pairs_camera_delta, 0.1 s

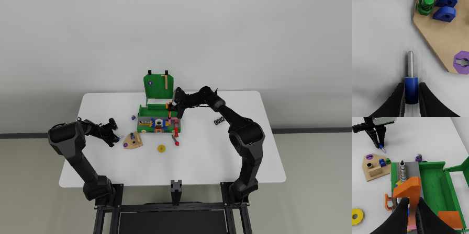R -32 -46 915, -78 22 59, 10 -88 46, 7. L -343 126 1053, 36 37 86, 51 69 -51, 12. Camera 991, 1 -50 -87

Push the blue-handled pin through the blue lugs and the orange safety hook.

R: position x=+66 y=-25 z=-5 rotation rx=+0.9 ry=+7.9 rz=+5.8 grip=-7 | L: grip=-12
